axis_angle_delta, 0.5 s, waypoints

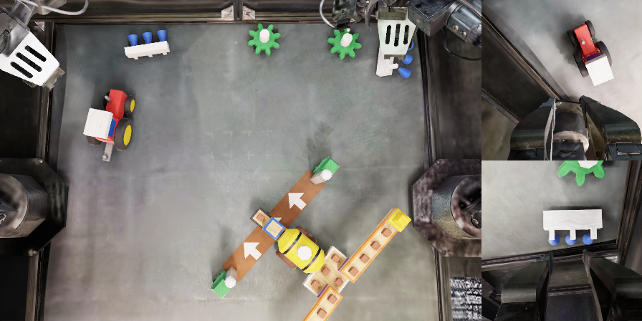R 329 -315 106, -6 -29 -95, 99 -17 -1, 30. L 214 323 238, 0 -1 -100, -56 -83 1, 27. Camera -6 -8 861, 12 1 -99, 0 -100 -1

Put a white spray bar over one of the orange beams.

right position: 0.6 -1.1 -1.8; rotation: -0.69 -0.11 -0.72 1.1; gripper: 2.9
left position: 0.0 0.0 0.0; rotation: 0.00 -0.24 -0.97 0.1; gripper: 2.8
